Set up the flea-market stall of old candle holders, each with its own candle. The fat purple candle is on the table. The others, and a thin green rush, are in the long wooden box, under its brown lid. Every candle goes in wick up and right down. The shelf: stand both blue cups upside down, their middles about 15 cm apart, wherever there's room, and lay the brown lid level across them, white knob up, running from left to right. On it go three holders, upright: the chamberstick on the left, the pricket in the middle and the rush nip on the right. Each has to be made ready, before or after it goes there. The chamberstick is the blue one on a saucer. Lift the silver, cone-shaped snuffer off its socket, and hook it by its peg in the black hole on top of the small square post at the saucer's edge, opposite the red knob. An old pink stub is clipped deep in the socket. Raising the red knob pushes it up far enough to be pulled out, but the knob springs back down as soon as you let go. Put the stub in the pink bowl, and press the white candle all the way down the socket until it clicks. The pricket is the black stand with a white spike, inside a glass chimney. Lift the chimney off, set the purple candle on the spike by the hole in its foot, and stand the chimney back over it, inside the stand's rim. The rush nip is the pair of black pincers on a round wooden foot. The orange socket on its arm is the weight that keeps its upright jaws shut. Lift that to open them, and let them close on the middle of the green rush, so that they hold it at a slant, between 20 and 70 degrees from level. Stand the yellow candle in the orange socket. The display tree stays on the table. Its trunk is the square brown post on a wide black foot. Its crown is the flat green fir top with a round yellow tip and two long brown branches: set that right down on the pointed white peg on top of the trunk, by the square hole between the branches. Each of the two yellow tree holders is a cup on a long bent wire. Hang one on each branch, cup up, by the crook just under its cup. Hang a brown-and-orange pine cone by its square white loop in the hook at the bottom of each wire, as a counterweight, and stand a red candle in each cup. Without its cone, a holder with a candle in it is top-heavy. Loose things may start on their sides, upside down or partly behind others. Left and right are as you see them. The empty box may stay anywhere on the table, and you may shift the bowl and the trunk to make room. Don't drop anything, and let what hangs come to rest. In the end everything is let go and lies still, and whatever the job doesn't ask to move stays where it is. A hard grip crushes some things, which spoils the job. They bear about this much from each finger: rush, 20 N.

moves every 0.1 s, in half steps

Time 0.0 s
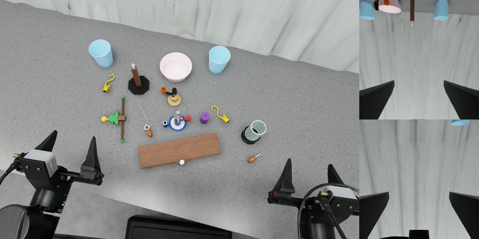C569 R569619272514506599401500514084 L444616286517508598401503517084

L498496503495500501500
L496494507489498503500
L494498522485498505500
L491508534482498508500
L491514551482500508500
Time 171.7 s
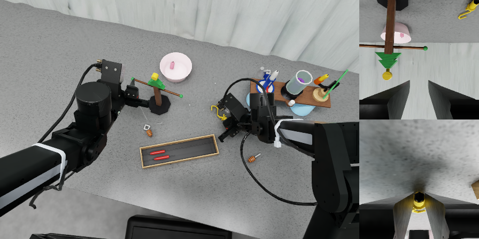C569 R541682319466585541423499437015 L466634332522544587403501524031

R502456501495508504490
R501442503495514509490
R484440511482536527490
R470446520469554542490
R450448526454570554490
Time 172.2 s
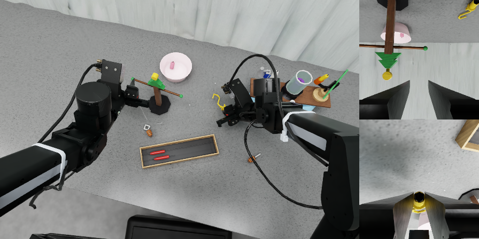C569 R537668324460583540412478458015 L466634332522544587403501524031

R436448530447576559490
R430450529440578560490
R429452526436578558490
R430452521431576555490
R428452520429576554490
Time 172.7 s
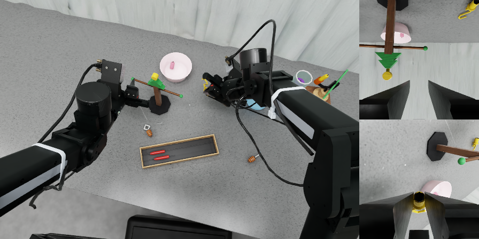C569 R519655332445577532428437529015 L466634332522544587403501524031

R429456514424574551490
R429456510422572547490
R434460506416570544490
R436462502415570543490
R446474496416564537490
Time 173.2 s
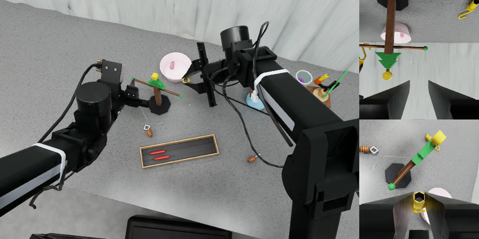C569 R502643336432570521483457588015 L466634332522544587403501524031

R454482496421558532490
R470498496430548524490
R480510495440540520490
R491522495459526511490
R498526496476514505490
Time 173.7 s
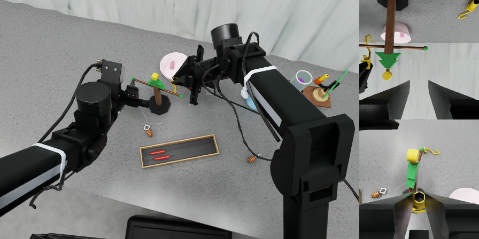C569 R495643336425565513516498599015 L466634332522544587403501524031

R502518501490506501490
R502510501
R503506499
R503504499
R503504499
R503504499
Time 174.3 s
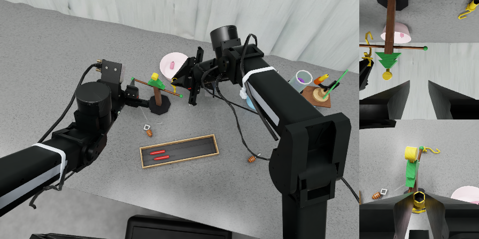C569 R495644336425565513517500599015 L466634332522544587403501524031

R503504499
R503504499
R503504499
R503504499
R503502499
hold
R501500503502506501490
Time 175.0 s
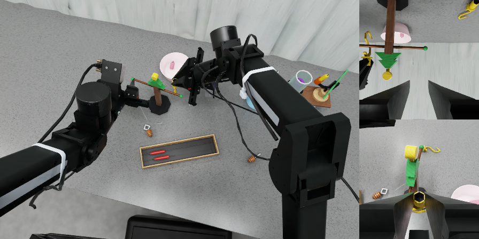C569 R495645335425565513518501598015 L466634332522544587403501524031

R500498504506510501490
R499492502508508502490
R495486497508504502490
R491490488
R491494483
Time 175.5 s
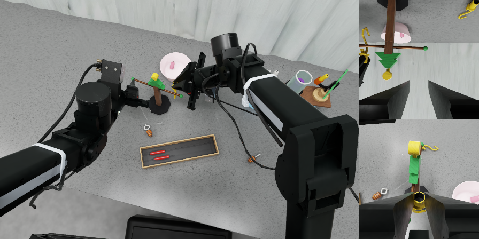C569 R495646333426565517522500597015 L466634332522544587403501524031

R492496486
R493498489
R493500491
R493502496
R496504500
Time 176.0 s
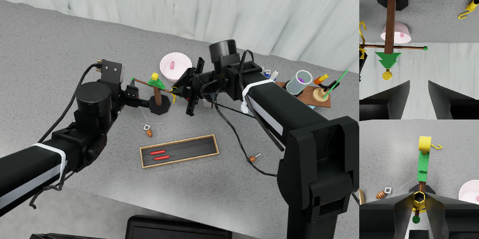C569 R495648331426565517522500597015 L466634332522544587403501524031

R496500502
R496498502
R497500501
hold
hold
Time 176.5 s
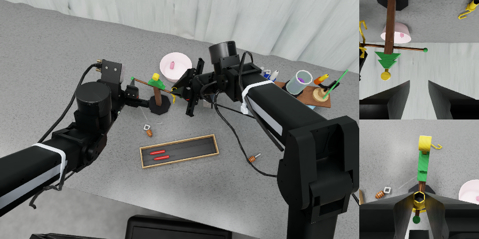C569 R495648331426565518522499597015 L466634332522544587403501524031

R497498501
R497498501
R497496501
R497498501
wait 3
R500498500500500500514
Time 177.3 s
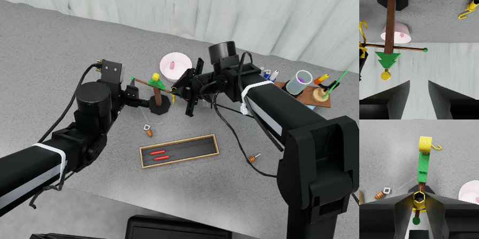C569 R494648331426564518522498597015 L466634332522544587403501524031

R500498500500500500512 L500498500
R500498500500500500509
hold
R508494498 L491504511500500500506
R515490497 L481506524499500502506
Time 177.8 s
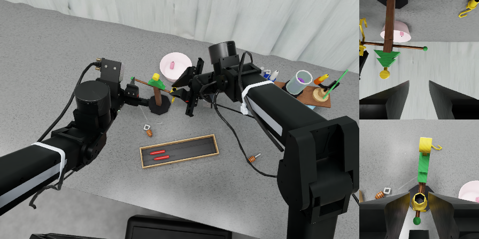C569 R495648331426564518522498597025 L465633333522543587403501524035

R527482493 L464530546485500505493
R534478490 L454556559472502512491
R531478490 L437588556451502516494
R524482491 L428608548439504517500
R514492492 L418618529430504512500
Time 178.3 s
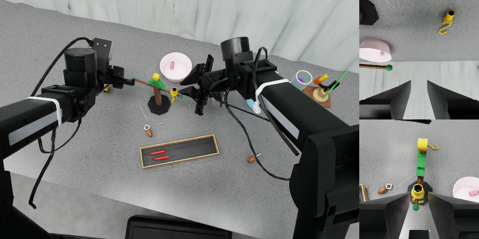C569 R500643330426564519523498597025 L451648348517568571403500523027

R506498494 L416622509426506508500
R502500497 L425612489427504499500
R502500497 L435602476430502494500
R502500497 L457584470440502488500
R502500497 L473570470450502487500
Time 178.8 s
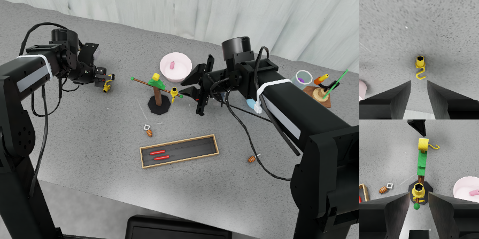C569 R501643329426564518522498597025 L434669350519593530403513520027

L491550476465502489500
L500538479476500490500
L504522486485500494500
L502514489490500497500
L501510491494500499500
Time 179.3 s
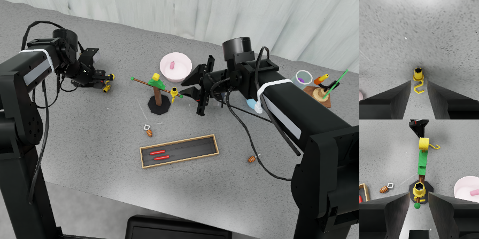C569 R501643329426564518522499597025 L434674348523596518404520518027

L501510491
L502512489
L501512491
L500508493
L500504496
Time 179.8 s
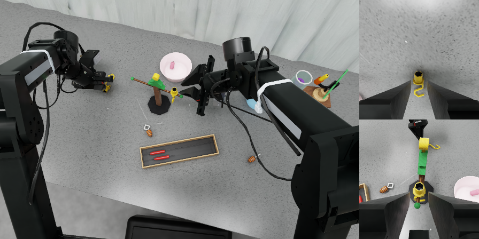C569 R501643329426564518522499597025 L434675347523596516404521518027

hold
hold
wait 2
L502510504
L506522506498502499500
L509530508
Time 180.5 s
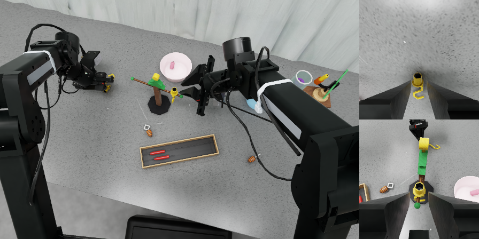C569 R501643329426564518522499597025 L434677347524596516404521518027

L510532506
L509524505
L509516505
L504508505502500501473
L503504502502498501473
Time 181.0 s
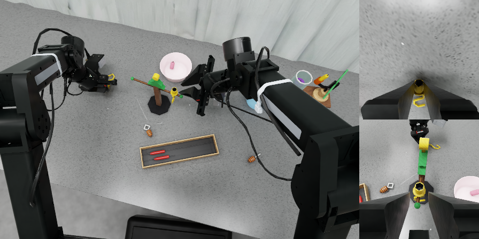C569 R501643329426564518522499597025 L435682348524596515404521519015

L502502501500498500486
L502500501500500500486
L502488501500500500486
L501476498
L507446495
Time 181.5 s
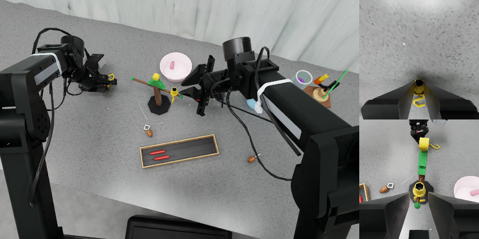C569 R501643329426564518522499597025 L435680347524596515404522518015

L515418495
L539404486493472484490
L559406474481446466490
L567422469463424444490
L561434471452414432490
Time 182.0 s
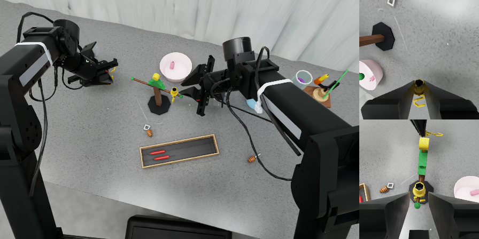C569 R501643329426564518522499597025 L446661344542590513412544481015

L551442472436412430490
L548440477429414431490
L547442479422422431490
L546448476413430431490
L544452477409440433490
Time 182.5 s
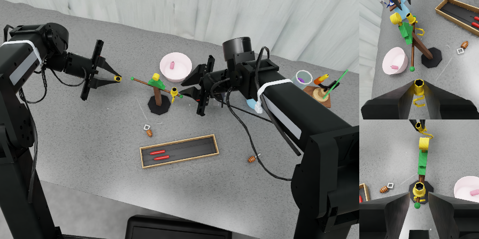C569 R501643329426564518522499597025 L457648339578562507474544414015

L543452479407448437490
L547456479422462447490
L552462479437474456490
L551480484464488474490
L552488491486496487490
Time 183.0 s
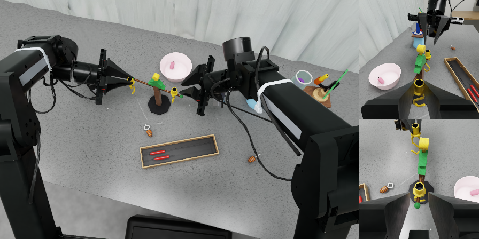C569 R501643329426564518522499597025 L469642335594535504504501400015

L532500498
L516508500
L502506501
hold
L501494498
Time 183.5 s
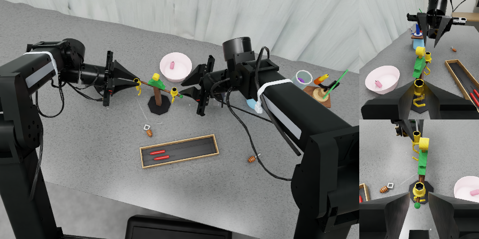C569 R501643329426564518522499597025 L472644334594534505504501400015

L501496498
L501496498
L501494498
L501496498
L501496498
hold
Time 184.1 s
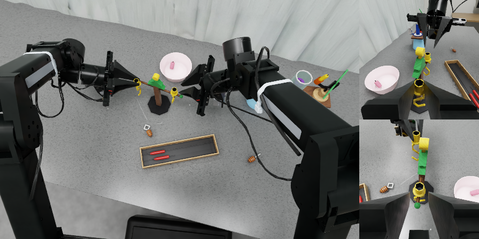C569 R501643329426564518522499597025 L472643334594534504505500400015

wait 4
L500498500499506502490
L498496499499512502490
L500506500497510501490
L500516500495506501490
L501514510
